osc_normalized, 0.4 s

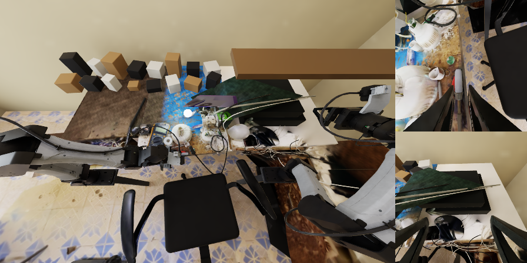R 189 -533 316, 84 1 -54, 1 -100 0, 98. L 99 55 46, 28 -65 -71, -94 -2 -35, 24. Camera -68 -34 657, 45 -2 -89, -1 -100 1

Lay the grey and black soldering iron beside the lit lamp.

[0.000, 0.000, 0.000, 0.000, 0.000, 0.000, -1.00, 0.029, -0.035, -0.087, -0.007, 0.005, 0.001, 0.53]
